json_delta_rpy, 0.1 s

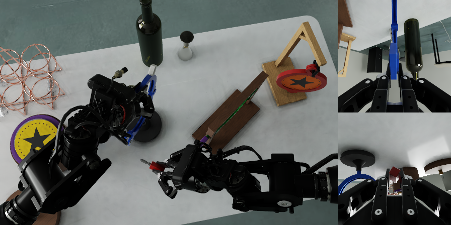R 326 42 112, 32 64 -70, -83 54 12, 21. L 504 60 251, 62 -43 -66, 57 82 0, 14. Camera 202 34 1011, 29 -4 -96, -14 -99 0

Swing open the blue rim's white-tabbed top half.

{"right": {"grip": 0.00}, "left": {"position": {"x": 1.9, "y": -3.8, "z": -0.6}, "rotation": {"roll": 0.1, "pitch": 1.0, "yaw": -0.1}, "grip": 0.15}}
